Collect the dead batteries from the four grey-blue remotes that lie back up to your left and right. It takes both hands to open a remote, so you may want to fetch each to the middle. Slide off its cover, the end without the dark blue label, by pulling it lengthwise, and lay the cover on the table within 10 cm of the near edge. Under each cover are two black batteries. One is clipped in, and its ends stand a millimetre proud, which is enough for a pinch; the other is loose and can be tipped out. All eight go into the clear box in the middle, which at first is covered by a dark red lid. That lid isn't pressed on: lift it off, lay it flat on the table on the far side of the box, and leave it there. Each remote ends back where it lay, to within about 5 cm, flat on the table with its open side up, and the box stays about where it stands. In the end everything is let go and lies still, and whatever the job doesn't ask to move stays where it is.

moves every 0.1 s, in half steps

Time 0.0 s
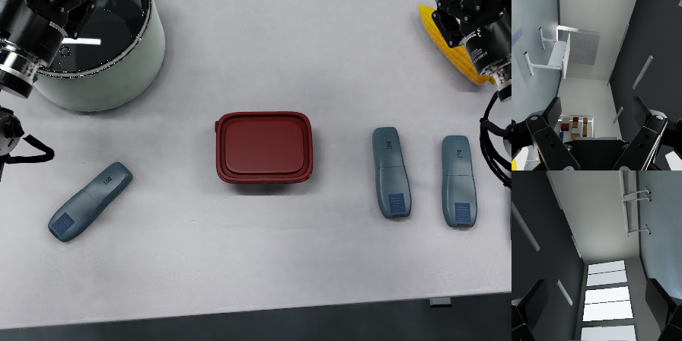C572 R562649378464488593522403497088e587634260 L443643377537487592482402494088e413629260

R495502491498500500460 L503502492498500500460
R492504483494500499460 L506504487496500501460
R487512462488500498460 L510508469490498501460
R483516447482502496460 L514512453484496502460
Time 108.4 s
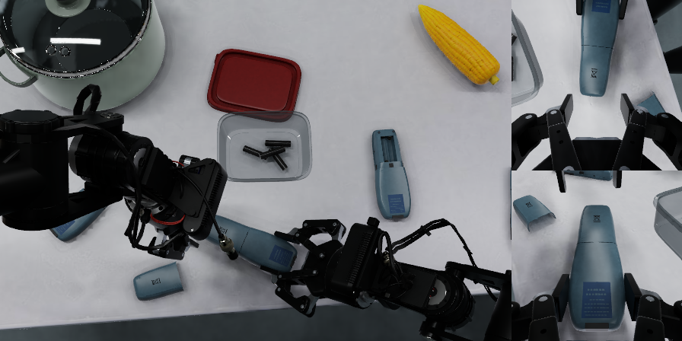C572 R503709287425558532461501408053e600638245 L479703296524597495470502405062e425597275

R486516498e485498522 L517528494499512506500
R490516499e485494522 L513528494499508504500
R495512505 L507530491498506504500e539502509
R496512501 L507526493e539498509
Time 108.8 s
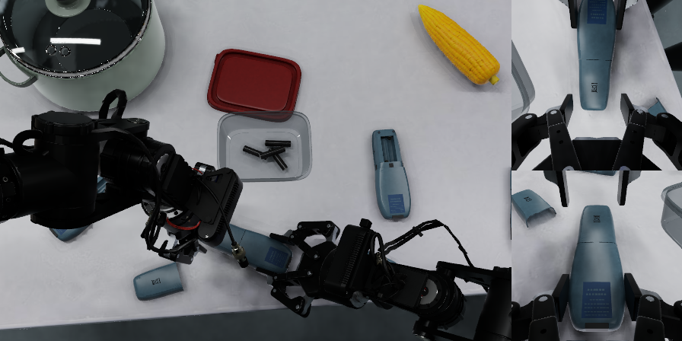C572 R502712287425558531462501408053e598638248 L481708295521597492466500406062e432599277

R496508498 L504514499
R496506498 L504512499
R498504498e494492515 L504514497500502500500
R498504498e494490515 L503514494
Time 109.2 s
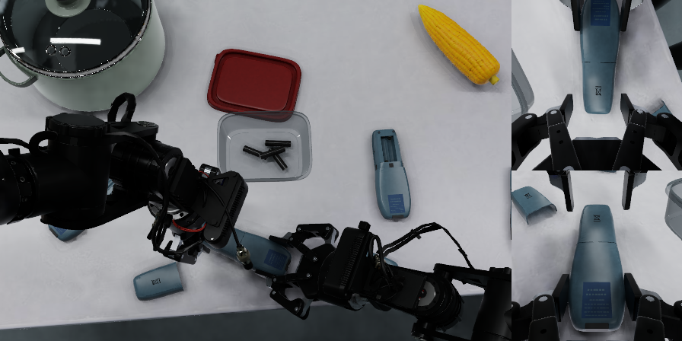C572 R501713286424558531462500408053e597638249 L482710295521598493465500406062e435600278

R498502504 L501512494e518500502
R498504502 L501512496500502502500e520498503
R498504500 L502508500
L504508499
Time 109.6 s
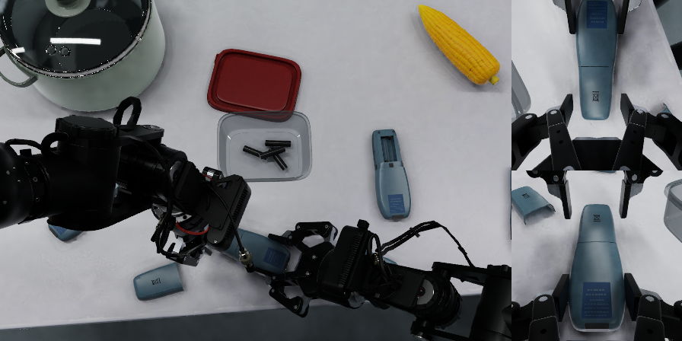C572 R501714287424557531462501407053e597638250 L483712294520598493464500407062e438600278

R500502498 L501510496
R500502498 L501510496500502502500
Re496494512 L498508498
Re496492512 L498504498
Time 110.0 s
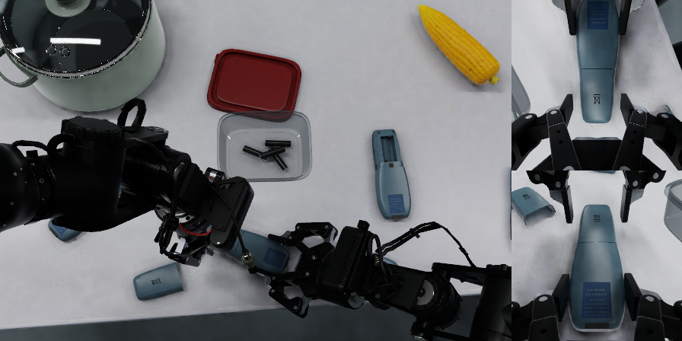C572 R501714287424557531462500408053e596637250 L483713294520598493463500407062e438601278

L497504496
L499504496
L499504496
hold
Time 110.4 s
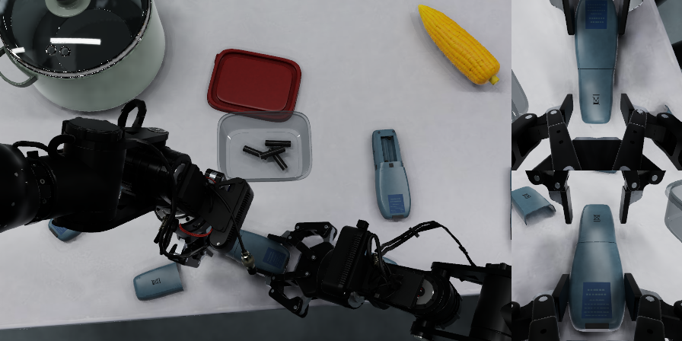C572 R501714287424557531462501407053e596637251 L483713294519598492463500407062e439601278

hold
hold
hold
L500500500500500500460
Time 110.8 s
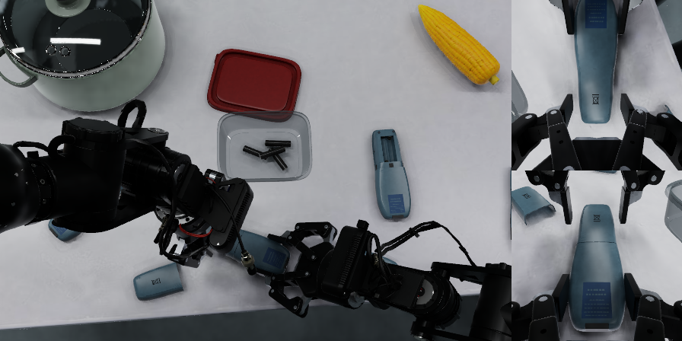C572 R501714287424557531462501407053e596637251 L483713294519598492463500407056e439601278

L500500500500500500460
L500500500500500500460
L500500498498500500460
L500500498498500500460
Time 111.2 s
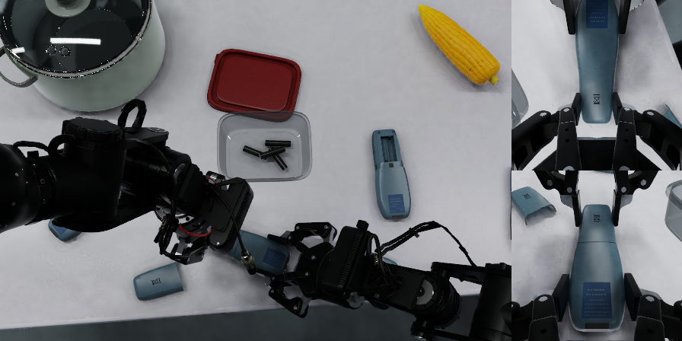C572 R501714287424557531462500407053e596637251 L483713294519598492463500407041e439601278

L500500498500500500460
L492500503
L481500506
L464494514
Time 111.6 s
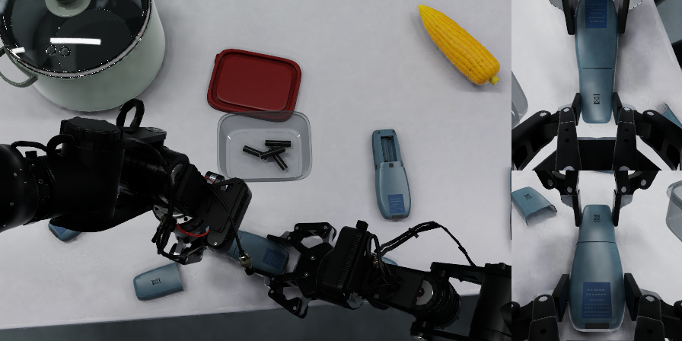C572 R501714286424557531463500407053e596637251 L482713294520598492462500408041e437601278

L447490521
R506502503 L437478520502494502490
R506502503 L446466511502488500490
R504502502 L443476489502478500490e455458488
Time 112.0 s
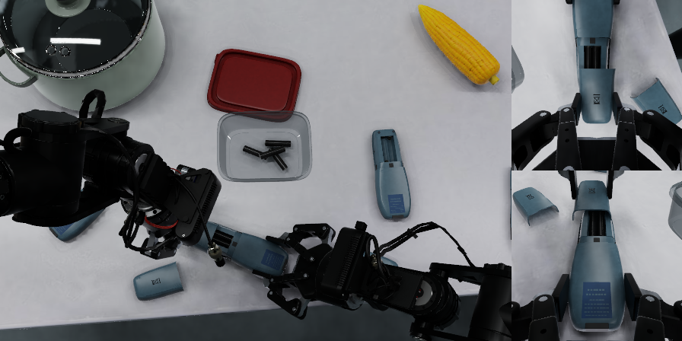C572 R500714286424557531463500407053e596637251 L472710295520598493467500406041e431597277

R505502505 L437490470500468500490e448466483
R504502502 L454494478500478500490
R504502502 L456494480502476500490
R504502502 L447496471502470500490
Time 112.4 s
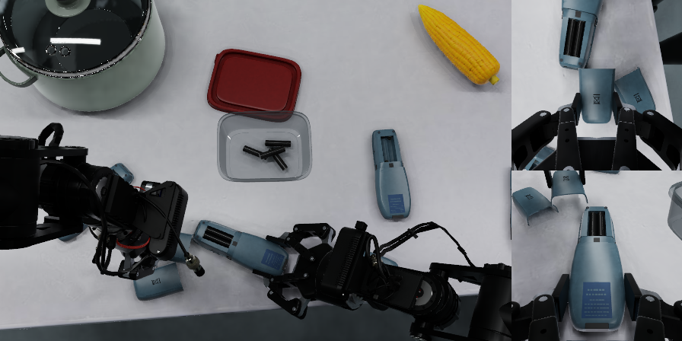C572 R500714286424557531463500407053e596637251 L463709289521598497484500401041e422593274

R504502502 L455498476500476500490
R504502502 L457498474500476500490
R504502502 L447498469502470498490
R504502502 L455500472500476500490
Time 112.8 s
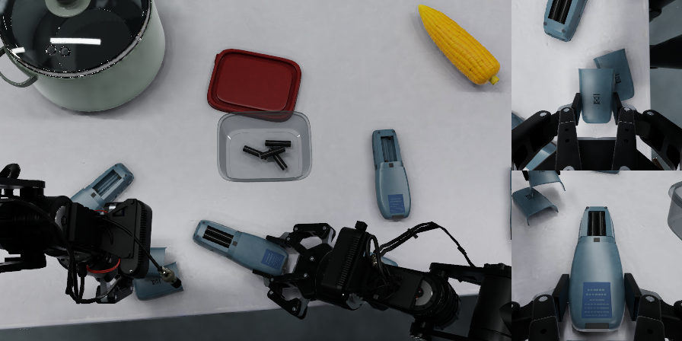C572 R500714286424557531463500407053e596637251 L454709282521598500501500400041e413591269

R504502502 L453500472500474500490
R504502502 L449498469500470500490
R504502502 L453500472498476500490
R504502502 L464500481500480500490
